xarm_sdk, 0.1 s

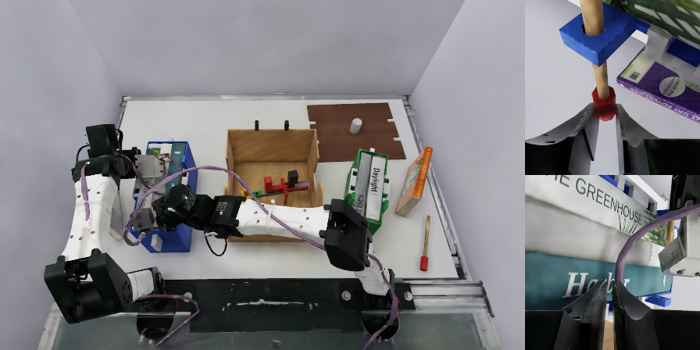R 221 252 194, 44 76 -48, 63 12 76, 4. L 324 424 200, 59 20 -78, -79 -3 -61, 19. Camera -162 15 944, 51 -1 -86, -1 -100 0
right.set_servo_cartesian([221.2, 252.1, 194.3, 122.2, -25.4, 134.9])
right.set_gripper_position(41)
left.set_servo_cartesian([324.3, 424.4, 199.8, -142.0, 7.9, -81.5])
left.set_gripper_position(185)

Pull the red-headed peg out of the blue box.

right.set_servo_cartesian([217.8, 241.4, 166.6, 127.1, -23.2, 132.7])
right.set_gripper_position(47)
left.set_servo_cartesian([328.0, 429.9, 200.1, -139.0, 7.4, -82.5])
left.set_gripper_position(0)
